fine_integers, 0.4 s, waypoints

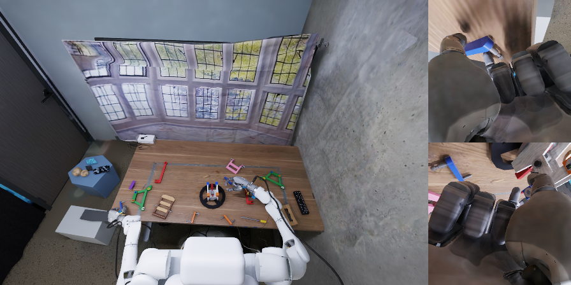R 511 -87 114, -14 70 -70, -99 -17 2, 20, tips -51 -153 231, -48 -179 230, -23 -147 130, -4 -151 127, 16 -156 123. L 381 647 12, 55 4 -83, -31 94 -16, 35, tips -69 144 224, -69 187 224, -30 149 127, -9 149 125, 11 154 120. Camera -87 5 1293, 65 0 -76, 2 -100 1
51150,-8675,11375,-19180,16265,8295,1972,-5068,-15328,23084,-4781,-17910,23009,-2272,-14706,13012,-425,-15120,12745,1567,-15593,12339,38058,64747,1170,-4720,25138,-869,3487,-6943,14392,22380,-6877,18735,22365,-3011,14887,12722,-915,14923,12495,1053,15432,12016

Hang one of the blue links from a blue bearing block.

51137,-8655,11347,-19188,16265,8297,2160,-5043,-15377,23068,-4769,-17874,22997,-2272,-14706,13012,-424,-15117,12748,1567,-15593,12339,38061,64677,968,-4731,25199,-870,0,-6319,15638,21996,-6344,17337,21980,-3012,14887,12722,-915,14923,12494,1053,15432,12016
